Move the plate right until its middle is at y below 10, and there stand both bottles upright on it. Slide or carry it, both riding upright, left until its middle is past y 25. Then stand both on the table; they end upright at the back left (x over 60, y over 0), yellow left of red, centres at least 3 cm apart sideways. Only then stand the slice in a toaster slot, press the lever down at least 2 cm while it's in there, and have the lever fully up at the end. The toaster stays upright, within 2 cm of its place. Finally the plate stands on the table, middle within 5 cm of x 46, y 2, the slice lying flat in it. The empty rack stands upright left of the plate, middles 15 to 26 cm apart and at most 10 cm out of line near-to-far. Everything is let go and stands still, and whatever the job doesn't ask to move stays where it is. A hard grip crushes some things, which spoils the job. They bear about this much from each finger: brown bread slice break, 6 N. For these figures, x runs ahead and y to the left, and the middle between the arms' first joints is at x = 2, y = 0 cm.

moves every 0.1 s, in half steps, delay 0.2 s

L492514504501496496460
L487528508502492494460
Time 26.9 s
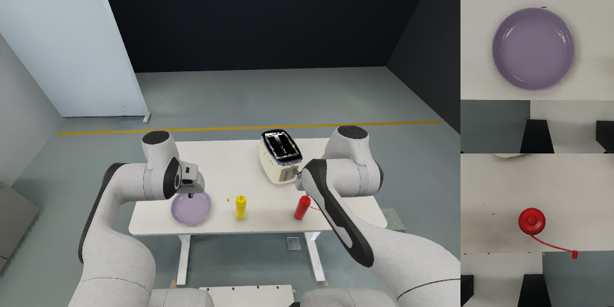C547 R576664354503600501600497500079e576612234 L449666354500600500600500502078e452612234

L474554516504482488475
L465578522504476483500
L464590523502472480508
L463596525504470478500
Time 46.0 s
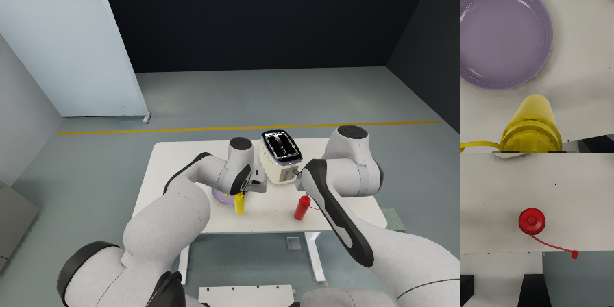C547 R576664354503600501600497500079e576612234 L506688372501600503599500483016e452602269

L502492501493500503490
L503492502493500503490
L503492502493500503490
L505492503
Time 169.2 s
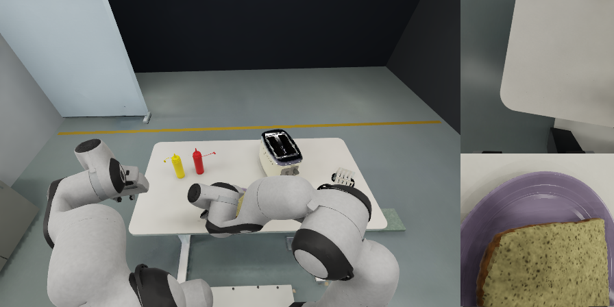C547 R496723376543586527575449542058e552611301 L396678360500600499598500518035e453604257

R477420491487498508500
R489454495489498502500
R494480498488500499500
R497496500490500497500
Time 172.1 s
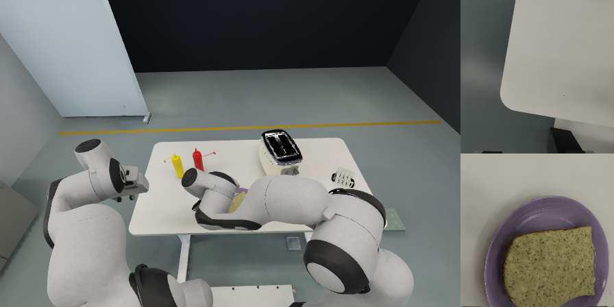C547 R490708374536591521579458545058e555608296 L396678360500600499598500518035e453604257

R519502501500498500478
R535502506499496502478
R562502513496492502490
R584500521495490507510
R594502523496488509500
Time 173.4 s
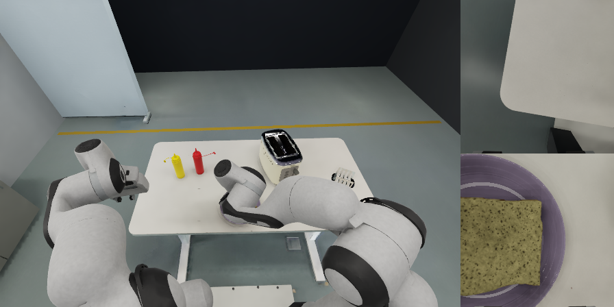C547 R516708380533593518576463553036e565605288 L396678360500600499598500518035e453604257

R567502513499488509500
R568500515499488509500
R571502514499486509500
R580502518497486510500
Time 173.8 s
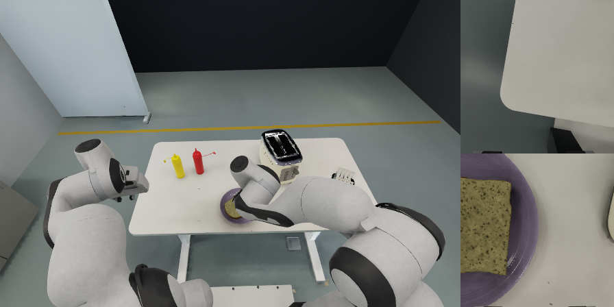C547 R528708383530594517575466557036e568604285 L396678360500600499598500518035e453604257

R566502515499488509500
R569502517499488509500
R570502518500486510500
R581502521499486512500
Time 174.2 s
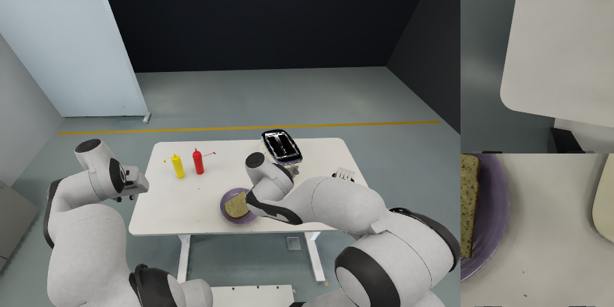C547 R539708385527595515573470561036e571603282 L396678360500600499598500518035e453604257

R566502518500488510500
R569500517499488509500
R570500518500486507500
R580500523499486509500
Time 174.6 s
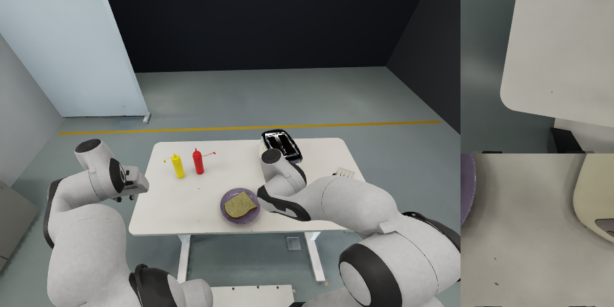C547 R551708388523596514571473565036e573603281 L396678360500600499598500518035e453604257

R565502519500488507500
R569502520500488507500
R571502521500488507500
R581504524500486510500
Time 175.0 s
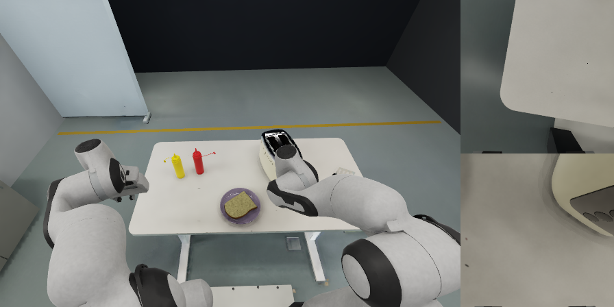C547 R563708390520597512568477569036e575603281 L396678360500600499598500518035e453604257

R565504522501488508500
R570504526500488507500
R572504527501488506500
R582504534500486507500
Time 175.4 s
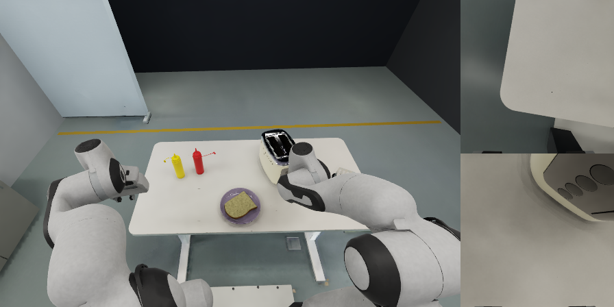C547 R574708392517598511566481572036e577603281 L396678360500600499598500518035e453604257

R567504533501488506500
R572506540499488504500
R577508543499488504500
R587508547498488503500
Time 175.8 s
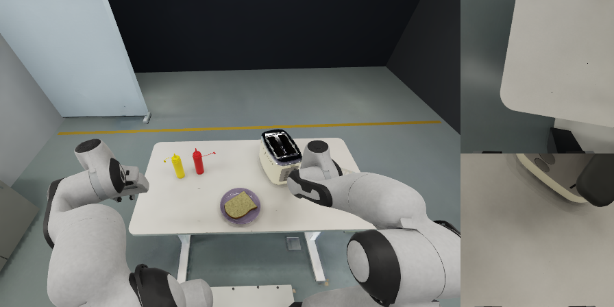C547 R585707392513599510564484576036e578603282 L396678360500600499598500518035e453604257

R572510544498490503500
R576510545498490503500
R579510544496488502500
R591508545495488504500
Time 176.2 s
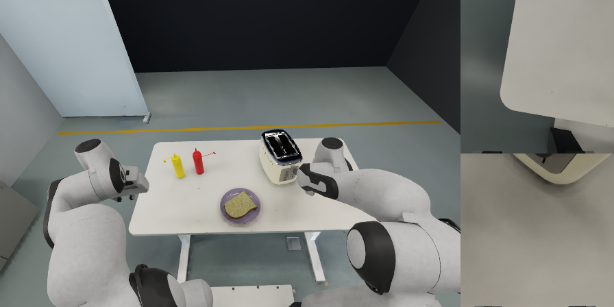C547 R596707395510599509561487578036e580603285 L396678360500600499598500518035e453604257

R575508539496490502500
R581508538494490501500
R582508539493488503500
R591508541490486503500
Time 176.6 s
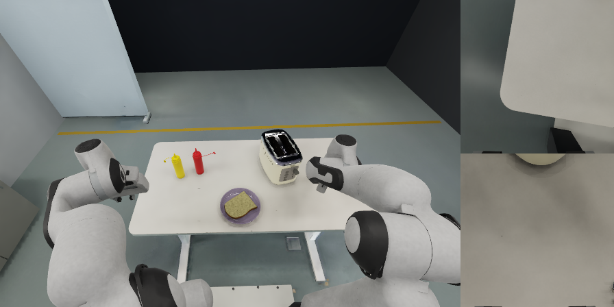C547 R607707398507599509558489581036e581604290 L396678360500600499598500518035e453604257

R576508538492490501500
R582508539492490501500
R584510541493488503500
R596510542492488504500
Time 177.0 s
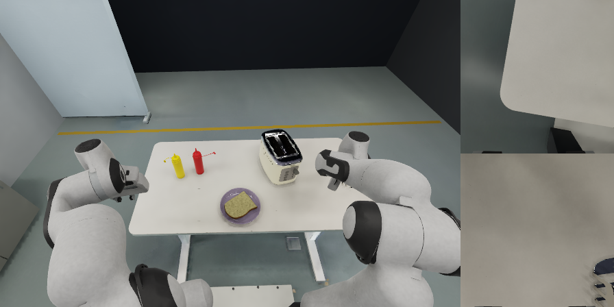C547 R619707401505600506554492584036e583606296 L396678360500600499598500518035e453604257

R581510538493490503500
R579510537492490501500
R572510537492490501500
R568510536493490503500
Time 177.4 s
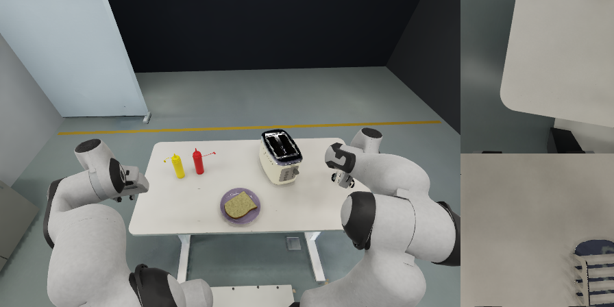C547 R630707403502600505551495586036e584608301 L396678360500600499598500518035e453604257

R564510534494490501500
R557510531494492501500
R546510528496492499500
R539510525496494499500
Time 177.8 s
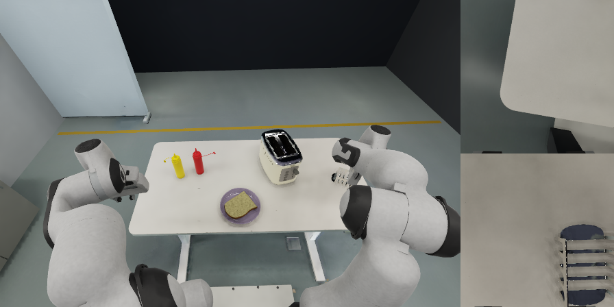C547 R638707406501600503548497588036e587610306 L396678360500600499598500518035e453604257

R534510524496494499500
R534510522496494502500
R534510522496494502500
R535510520
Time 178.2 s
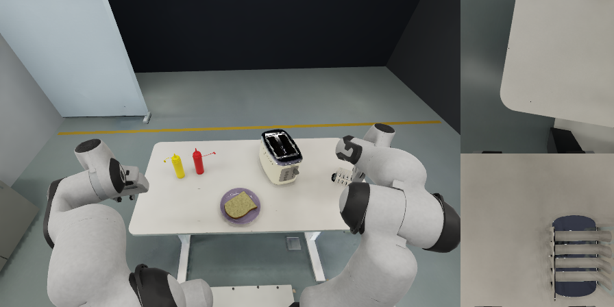C547 R642707407500600502546498589036e588612309 L396678360500600499598500518035e453604257

R530510519
R523510519
R517510517
R514510515
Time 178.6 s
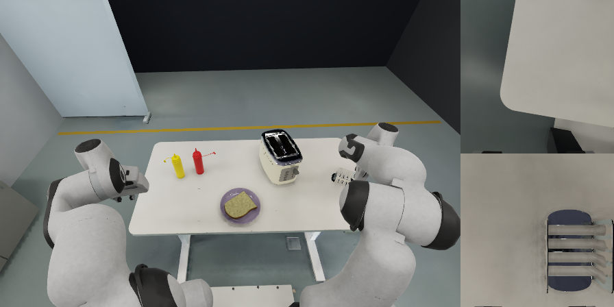C547 R645707408499600501545499589036e589613310 L396678360500600499598500518036e453604257

R514508515
R512508514
R512508514
R510506510
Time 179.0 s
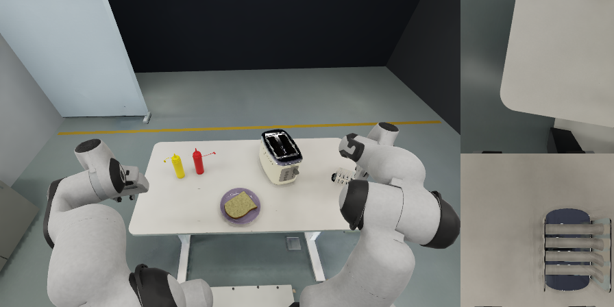C547 R646708408499600501545500589036e589613311 L396678360500600499598500518036e453604257

R507504505
hold
hold
R497496498
